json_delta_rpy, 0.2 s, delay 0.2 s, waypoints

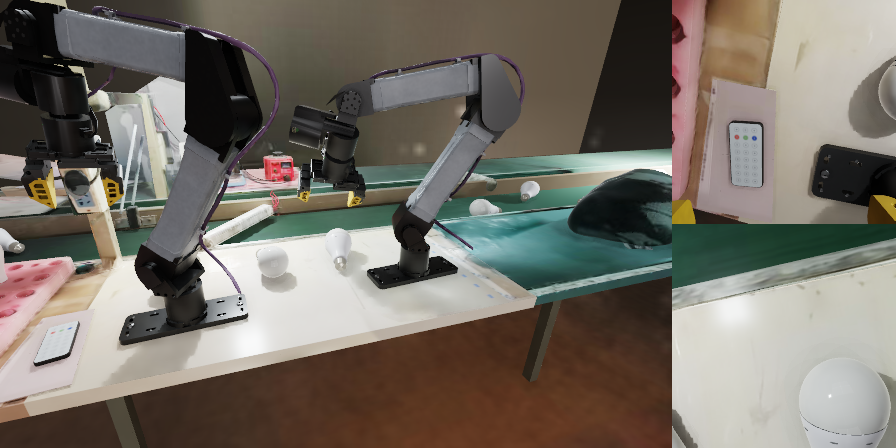R 151 -84 145, 52 0 -86, -23 -96 -14, 92. L 88 362 210, 15 14 -98, 18 -98 -11, 64. Camera -526 150 366, 87 -33 -37, -35 -94 0

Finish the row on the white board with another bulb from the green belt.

{"right": {"position": {"x": -1.4, "y": -26.9, "z": 18.4}, "rotation": {"roll": -8.5, "pitch": 1.4, "yaw": -0.8}, "grip": 1.00}, "left": {"position": {"x": -0.6, "y": 0.2, "z": -0.2}, "rotation": {"roll": -0.3, "pitch": 0.4, "yaw": 0.0}, "grip": 0.69}}
